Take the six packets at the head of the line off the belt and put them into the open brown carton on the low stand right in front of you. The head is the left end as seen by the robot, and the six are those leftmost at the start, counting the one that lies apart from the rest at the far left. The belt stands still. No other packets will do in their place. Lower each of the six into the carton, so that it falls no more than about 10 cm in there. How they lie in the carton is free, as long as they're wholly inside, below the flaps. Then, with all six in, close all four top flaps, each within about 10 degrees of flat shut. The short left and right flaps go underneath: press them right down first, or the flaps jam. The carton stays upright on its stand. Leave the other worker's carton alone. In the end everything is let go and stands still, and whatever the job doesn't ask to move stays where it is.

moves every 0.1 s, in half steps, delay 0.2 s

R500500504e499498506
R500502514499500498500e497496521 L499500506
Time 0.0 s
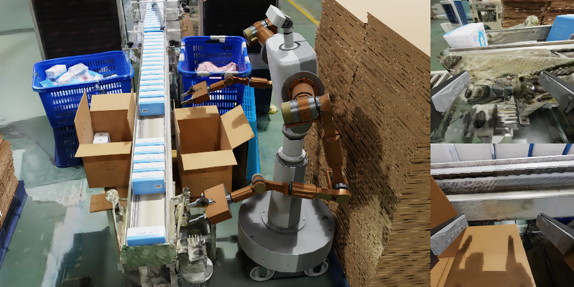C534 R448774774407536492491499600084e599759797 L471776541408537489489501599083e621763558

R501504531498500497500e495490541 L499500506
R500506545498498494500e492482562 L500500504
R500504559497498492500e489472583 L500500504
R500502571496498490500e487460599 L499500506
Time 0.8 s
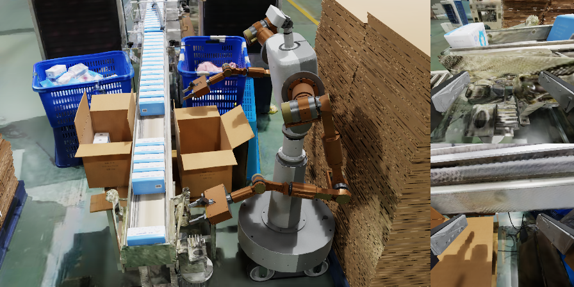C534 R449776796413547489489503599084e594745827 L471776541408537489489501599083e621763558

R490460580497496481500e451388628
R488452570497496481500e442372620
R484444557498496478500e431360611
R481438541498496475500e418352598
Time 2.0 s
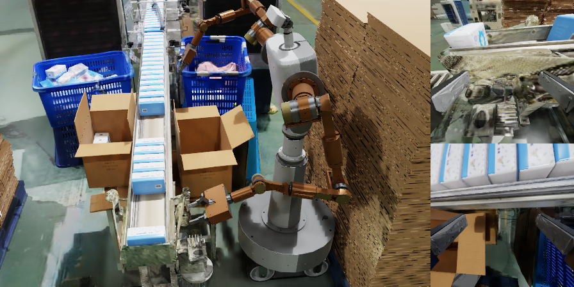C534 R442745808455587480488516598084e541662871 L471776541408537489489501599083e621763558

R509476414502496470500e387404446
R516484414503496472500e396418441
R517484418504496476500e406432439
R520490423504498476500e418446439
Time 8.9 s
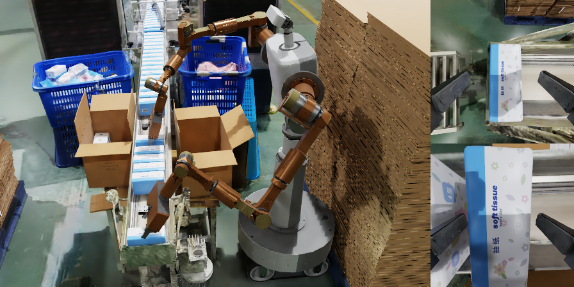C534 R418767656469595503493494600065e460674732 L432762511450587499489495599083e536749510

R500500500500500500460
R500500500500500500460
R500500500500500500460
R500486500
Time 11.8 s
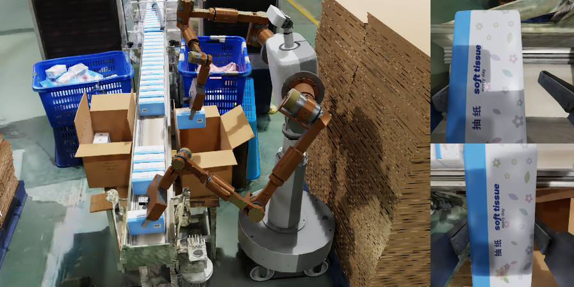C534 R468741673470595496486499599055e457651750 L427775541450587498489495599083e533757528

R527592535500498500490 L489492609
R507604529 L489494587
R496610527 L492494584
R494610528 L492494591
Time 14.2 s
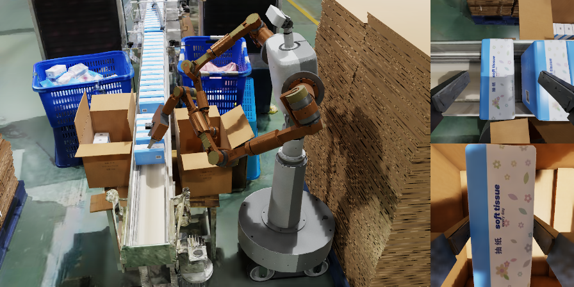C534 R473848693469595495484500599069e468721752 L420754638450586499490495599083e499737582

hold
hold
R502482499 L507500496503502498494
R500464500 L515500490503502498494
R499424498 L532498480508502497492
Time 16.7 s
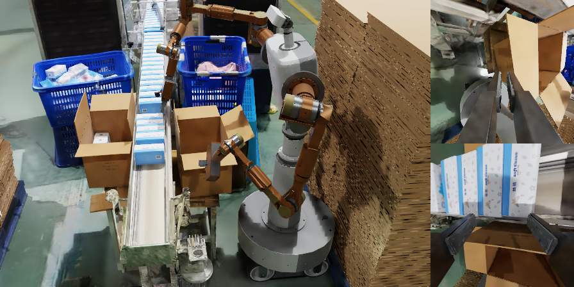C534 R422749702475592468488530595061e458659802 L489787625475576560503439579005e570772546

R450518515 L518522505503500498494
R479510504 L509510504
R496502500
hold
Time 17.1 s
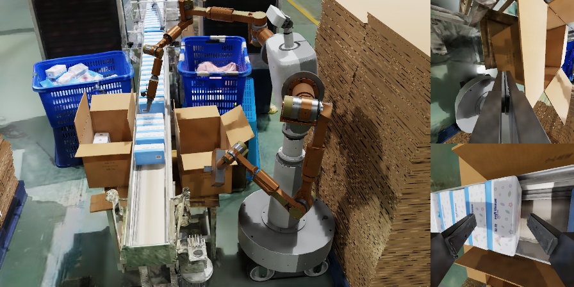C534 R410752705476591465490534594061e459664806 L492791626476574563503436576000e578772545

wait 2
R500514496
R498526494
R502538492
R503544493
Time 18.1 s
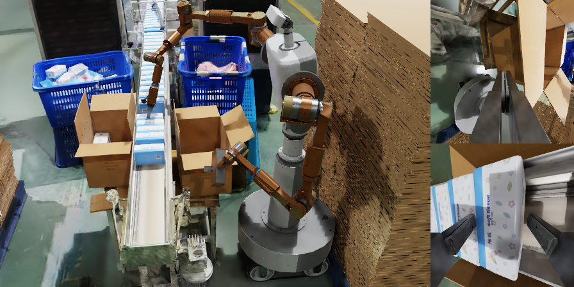C534 R410761703476590464490535593061e458669805 L492791626476574563503436576000e579772545

R496500553
R494500554
R493484533
R491470513
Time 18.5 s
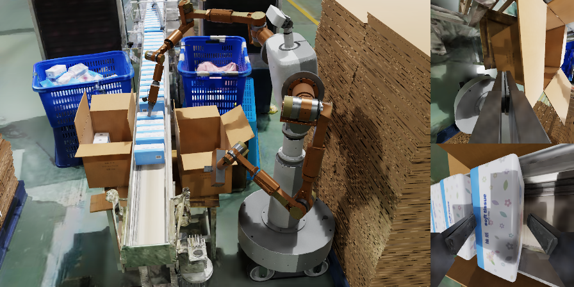C534 R410761711476590463489536593061e460668809 L492791626476574563503436576000e579772545

R495466496515500502506
R499466487527500504506
R505470471541498505515
R510478467551498505513
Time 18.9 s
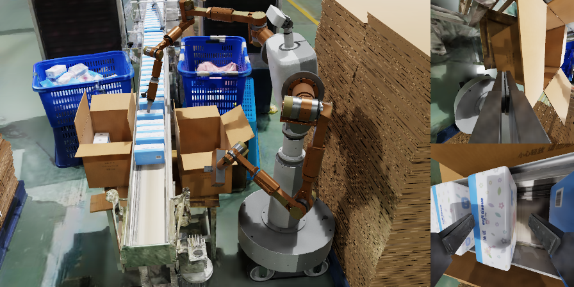C534 R409756713475593474490525596067e459663804 L492791626476574563503436576000e579772545

R510482467539498506508
R508490479527498504500
R503496493513500501500
hold
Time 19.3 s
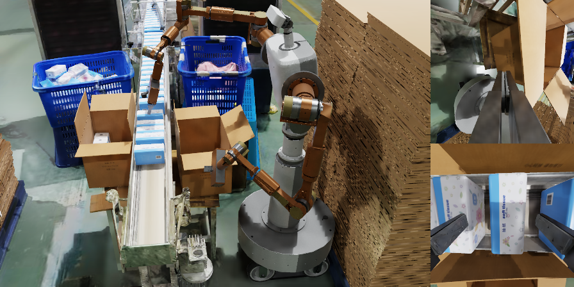C534 R411752708472596501489495599084e454658786 L492791626476574563503436576000e579772545

hold
hold
hold
R495510508
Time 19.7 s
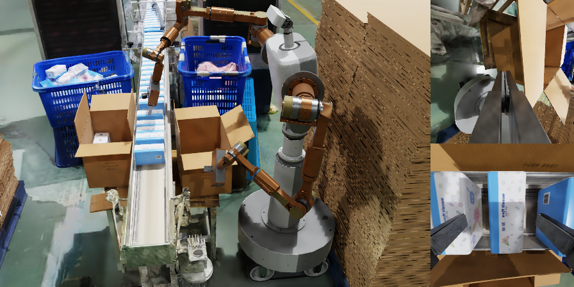C534 R412753708473596503489494599084e454658783 L492791626476574563503436576000e579772545

R491520515
R494538513
R499554510
R500548504
R501538502
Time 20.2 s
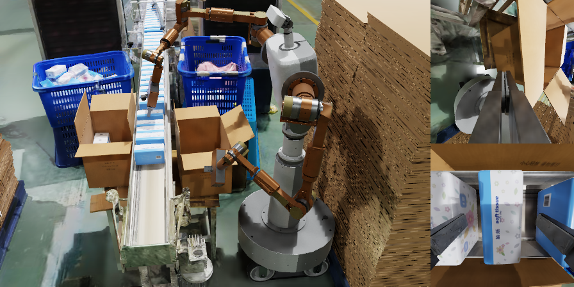C534 R410758710472596503489494599084e454660784 L492791626476574563503436576000e579772545

R500520500500500500460
R500506500500500500460
R500500500500500500460
R500500500500500500460
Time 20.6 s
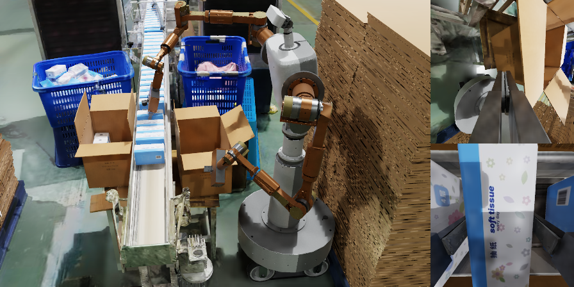C534 R410764711473596503489494599055e453664784 L492791626476574563503436576000e579772545

R500500500500500500460
R500500500500500500460
R500480500
R500460500
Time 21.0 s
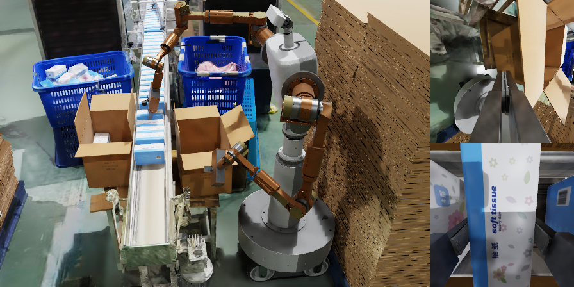C534 R410764711473596503489494599055e453663784 L492791626476574563503436576000e579772545

R500420496
R500390493
R497408492
R500440496
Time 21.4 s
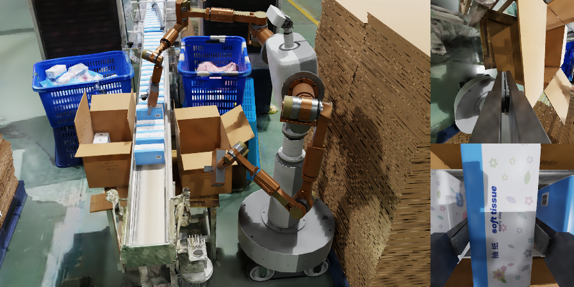C534 R410750710472596503489494599055e454657785 L492791626476574563503436576000e579772545

R501472497
R500492500
hold
hold
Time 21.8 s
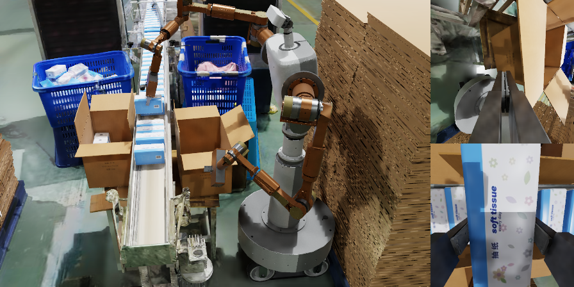C534 R410742710472596503490494599055e455652785 L492791626476574563503436576000e579772545

R517498501
R534498502499500498490
R573496503498498494490
R605494504497496492490
R624492504497496492490
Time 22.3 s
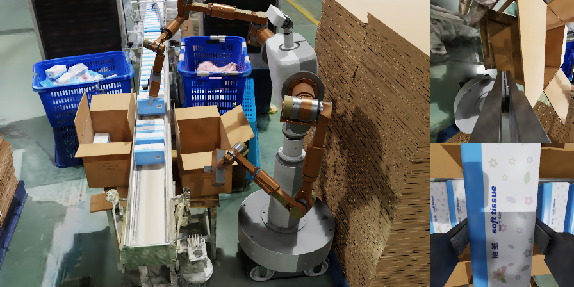C534 R418742710474597502489495599055e456650787 L492791626476574563503436576000e579772545

R630492507497496492490
R635492506499496491490
R633492508499496491490
R629508505498496494490
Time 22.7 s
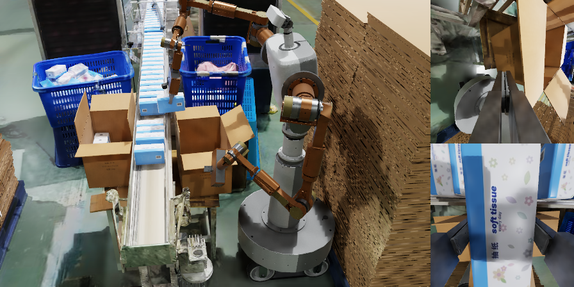C534 R446740711480598500487497599055e457647791 L492791626476574563503436576000e579772545

R625524506498496497490
R589566502498496501490
R555600500497496507490
R523624502498498508490
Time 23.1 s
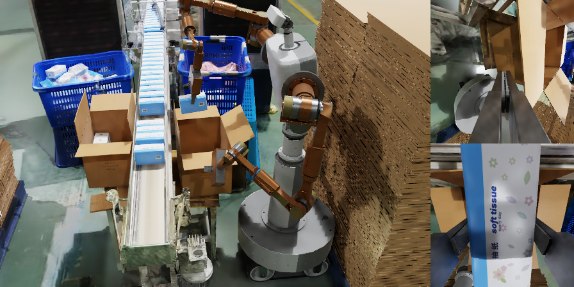C534 R468744712483598498485499599055e457647789 L492791626476574563503436576000e579772545

R502632499499498510490e483570451
R494636499498498508490e486576452
R497634499499498506490
R497636502
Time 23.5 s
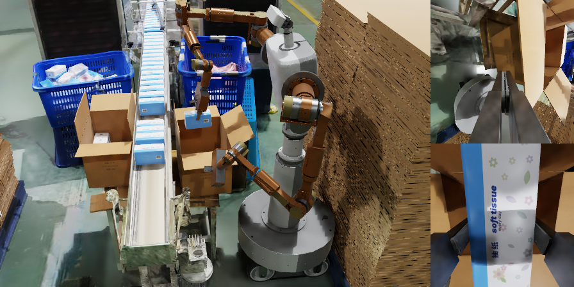C534 R472773711475597495483500599055e453663780 L492791626476574563503436576000e579772545

R499636498499500503490
R499636498
R501638502
R501638502
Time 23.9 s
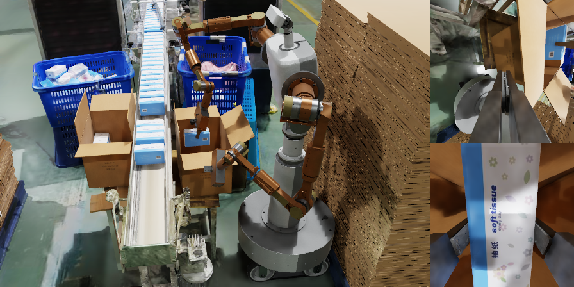C534 R470797711473596495484500599055e453681774 L492791626476574563503436576000e579772545

R504636502
R506632501
R506630501
R506602501
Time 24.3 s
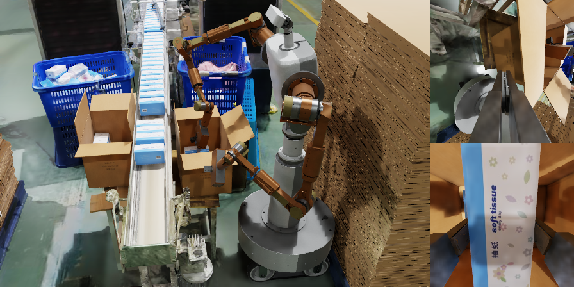C534 R470826711473596495484500599055e457701771 L492791626476574563503436576000e579772545

R506574501
R504552500
R503540501
R503522501500500500515
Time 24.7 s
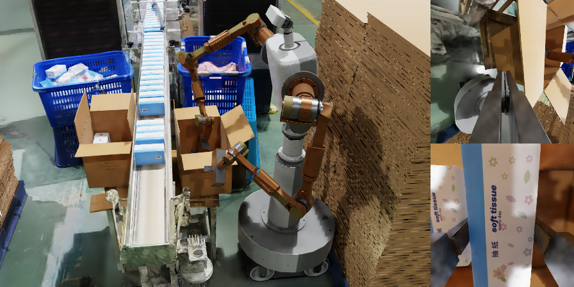C534 R470846712473596496484500599055e463716768 L492791626476574563503436576000e579772545

R503506501500500500515
R500500500500500500509
hold
hold
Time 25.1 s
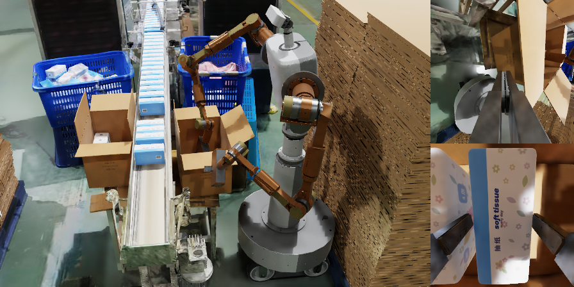C534 R470849712473596496484500599069e464718768 L492791626476574563503436576000e579772545

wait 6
R500482500
R500466500
R499426498
R499392498
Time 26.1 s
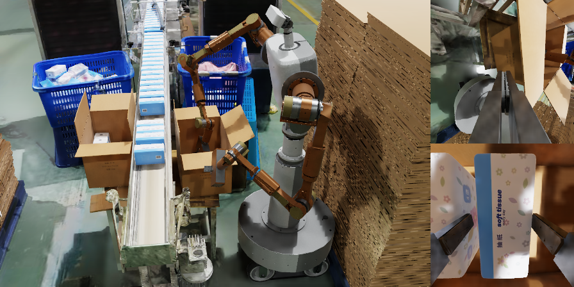C534 R471846711473596495483500599069e462714768 L492791626476574563503436576000e579772545

R495372496
R495366496501498502500
R490364492
R490364488
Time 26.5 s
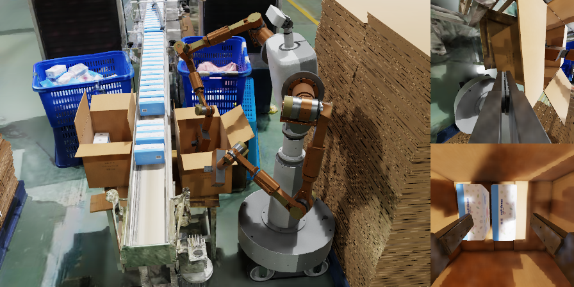C534 R471825711473596496483500599069e457701770 L492791626476574563503436576000e579772545

R485364484500500500494
R485364481500500500494
R484364479498500501495
R484364479
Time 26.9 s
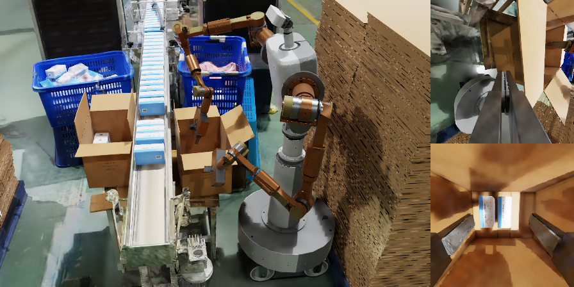C534 R469793708473596496483499599064e453677772 L492791626476574563503436576000e579772545

R482366479
R480366477
R448384471491502501500
R417402467483504499500
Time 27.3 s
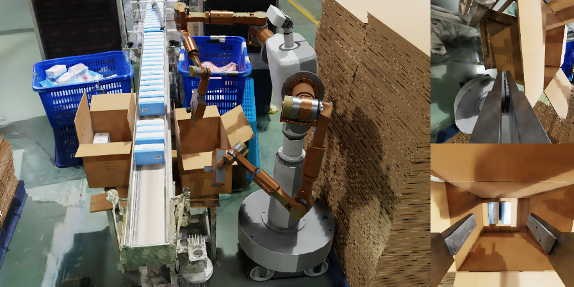C534 R465765704473596496483500599061e453659777 L492791626476574563503436576000e579772545

R389436467476506496500
R377464467472506497500
R369482470472508497500
R370490471471508495500
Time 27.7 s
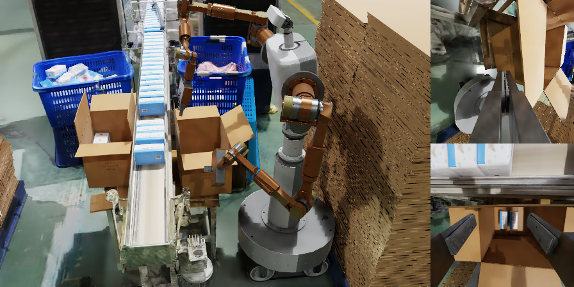C534 R448751697474595483484513598061e455651786 L492791626476574563503436576000e579772545

R376504473476506496500
R384514474485504498500
R422518481492502498500
R453516490
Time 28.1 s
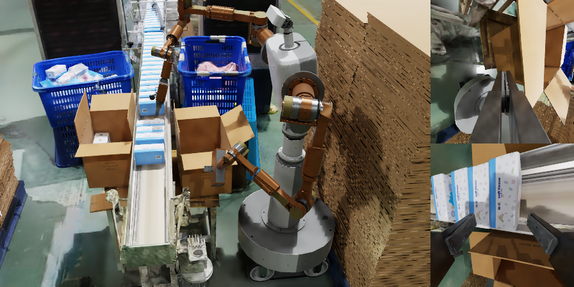C534 R418750690475591466488532594061e455659793 L492791626476574563503436576000e579772545

R482510495
R495502496
hold
hold
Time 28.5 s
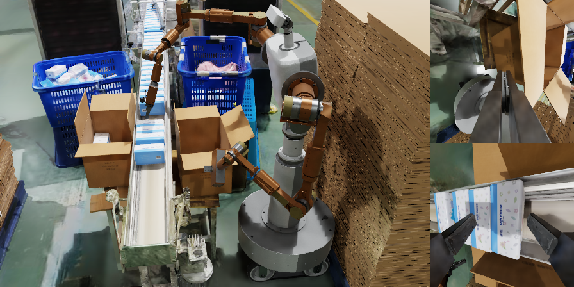C534 R412752689476590465489533594061e455664791 L492791626476574563503436576000e579772545

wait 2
R499516503
R500530504
R503542505
R504552507502502499500
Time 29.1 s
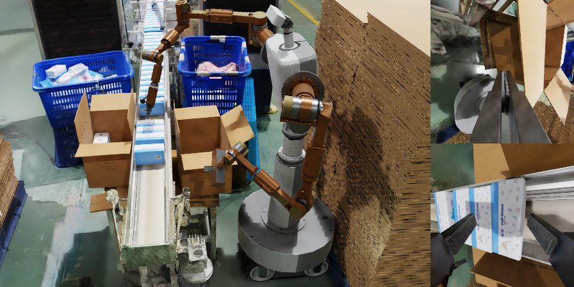C534 R412754688476590465489534593061e454665791 L492791626476574563503436576000e579772545

R508544505
R511530502
R505512523
R497502544
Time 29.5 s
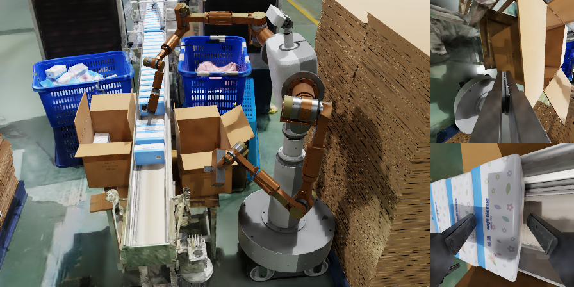C534 R413762688476590464490534593061e455668792 L492791626476574563503436576000e579772545

R495502555
R496502557
R492488536
R490472514
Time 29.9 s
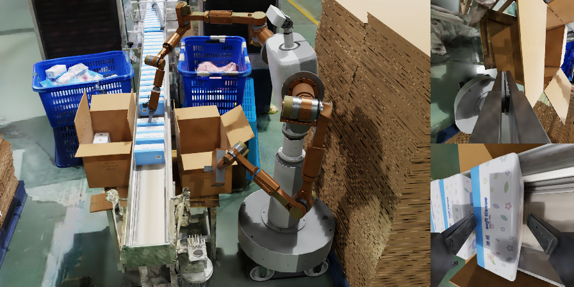C534 R413761695476590463490535593061e456668796 L492791626476574563503436576000e579772545

R494468499513500501506
R497464488525500503506
R506470472541500505515
R512478466551500505513
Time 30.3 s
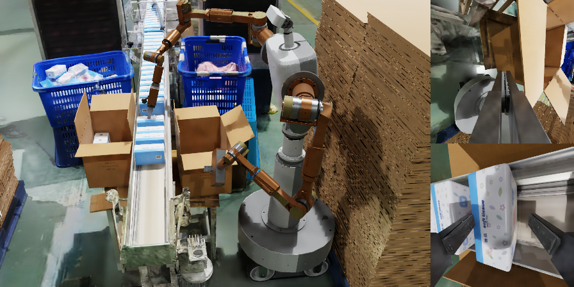C534 R412758700476593472490527596066e456664795 L492791626476574563503436576000e579772545

R511484469539498506508
R508490479527498504500
R504496491513500501500
hold
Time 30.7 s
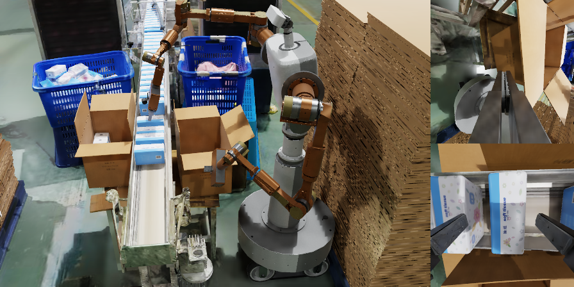C534 R414754695472596502490495599084e453657773 L492791626476574563503436576000e579772545

hold
hold
R496508509
R493518519
R493536514
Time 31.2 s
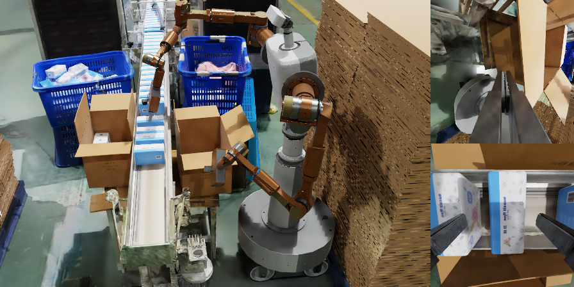C534 R414754694472596503490494599084e453658769 L492791626476574563503436576000e579772545

R496554509500498500500
R502548506
R500538504
R500520500499500498460
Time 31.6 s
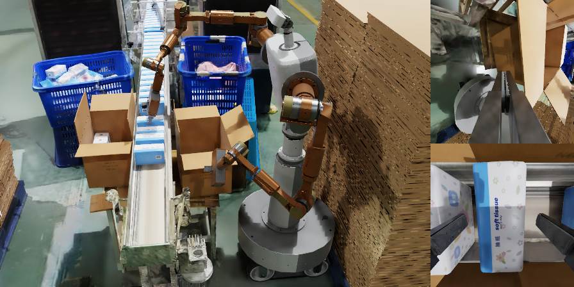C534 R413763697472596503489494599084e453661771 L492791626476574563503436576000e579772545

R500506500499500498460
R500500500500500500460
R500500500500500500460
R500500500500500500460
